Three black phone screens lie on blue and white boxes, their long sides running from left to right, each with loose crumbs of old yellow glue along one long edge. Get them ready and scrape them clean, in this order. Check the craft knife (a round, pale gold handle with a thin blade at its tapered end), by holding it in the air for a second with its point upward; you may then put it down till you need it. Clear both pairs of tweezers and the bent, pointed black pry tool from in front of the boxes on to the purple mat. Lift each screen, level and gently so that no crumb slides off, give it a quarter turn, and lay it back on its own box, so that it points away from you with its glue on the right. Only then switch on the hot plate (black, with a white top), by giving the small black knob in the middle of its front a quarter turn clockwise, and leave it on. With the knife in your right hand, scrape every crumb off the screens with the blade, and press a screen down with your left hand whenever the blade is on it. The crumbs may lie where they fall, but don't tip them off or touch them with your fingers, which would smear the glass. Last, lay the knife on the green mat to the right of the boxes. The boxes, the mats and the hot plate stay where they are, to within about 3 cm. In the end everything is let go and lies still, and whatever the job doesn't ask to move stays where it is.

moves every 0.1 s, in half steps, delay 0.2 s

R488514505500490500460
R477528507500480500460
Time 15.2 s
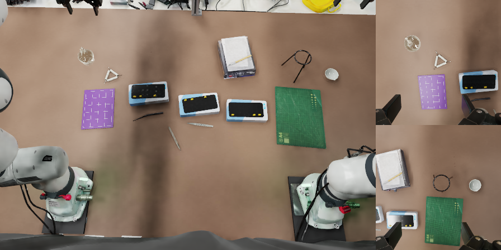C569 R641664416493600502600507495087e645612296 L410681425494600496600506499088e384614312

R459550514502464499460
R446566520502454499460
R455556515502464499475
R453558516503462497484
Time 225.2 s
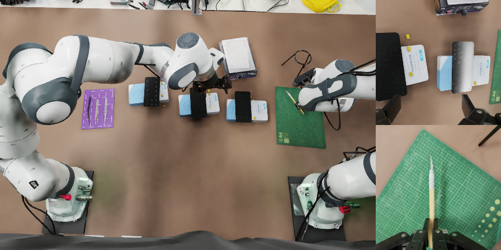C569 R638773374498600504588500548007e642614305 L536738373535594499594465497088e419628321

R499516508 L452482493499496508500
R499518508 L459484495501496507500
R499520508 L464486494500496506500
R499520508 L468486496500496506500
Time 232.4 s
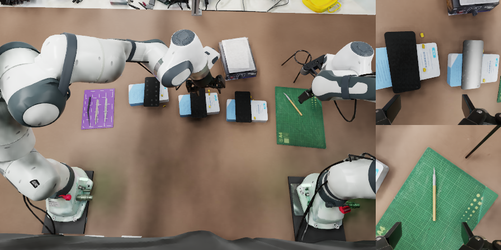C569 R638750374498600503588500548087e646610281 L529735372530595499595470498088e415625318

hold
hold
hold
hold
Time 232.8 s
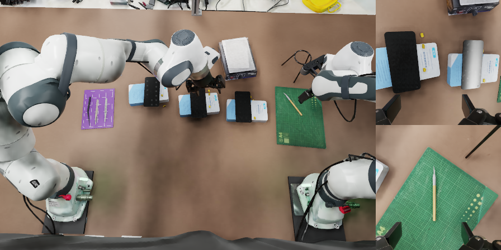C569 R638750374498600503588500548087e646610281 L529735372530595499595470498088e415625318

hold
hold
hold
hold
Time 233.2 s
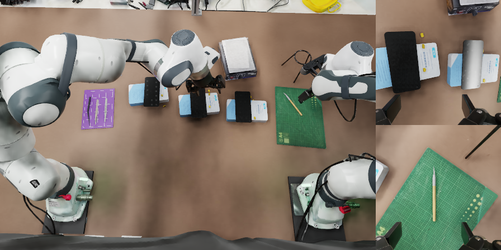C569 R638750374498600504588500548087e646610281 L529735372530595499595470498088e415625318

hold
hold
hold
hold
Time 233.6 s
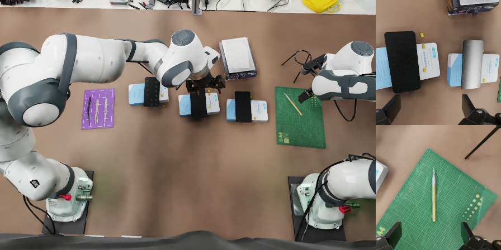C569 R638750375498600504588500548087e646610281 L529735372530595499595470498088e415625318

done
